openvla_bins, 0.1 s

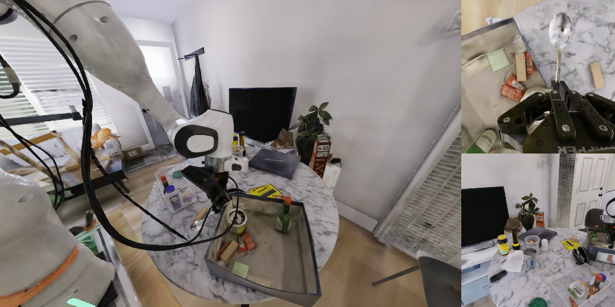R -53 205 502, -7 95 31, -72 -26 65, 10. Camera 567, -8 -88 -47

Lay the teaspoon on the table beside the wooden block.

122 132 136 127 120 123 0
